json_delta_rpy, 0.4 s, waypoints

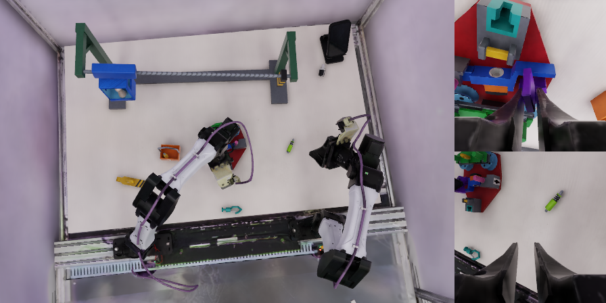R 240 -289 184, 62 49 -61, 18 -85 -49, 20. L 294 32 52, -11 -5 -99, -34 94 -1, 12. Camera 40 21 1391, 19 -3 -98, -10 -99 1

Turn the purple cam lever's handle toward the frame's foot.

{"right": {"position": {"x": -0.1, "y": 0.1, "z": 0.1}, "rotation": {"roll": 0.0, "pitch": 0.1, "yaw": 0.1}}, "left": {"position": {"x": -8.3, "y": 7.6, "z": 2.7}, "rotation": {"roll": 0.6, "pitch": 0.9, "yaw": -1.1}}}
